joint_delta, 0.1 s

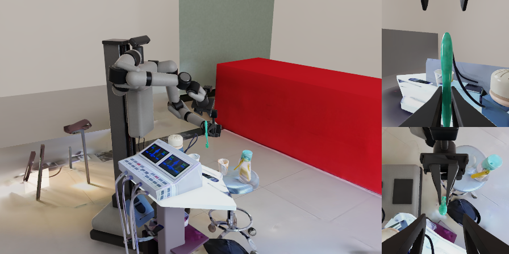R joints -63 71 -56 -118 34 23 -62, 413 -127 438, 1 58 -82, 100 0 1, 40. L joints 1 20 -27 -99 27 -13 -65, 411 -95 335, -2 -97 25, -100 2 0, 10. Camera 901 -1722 979, -31 89 -34, 94 33 0

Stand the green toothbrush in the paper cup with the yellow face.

R500500500500500501500499 L500500500498499500506490
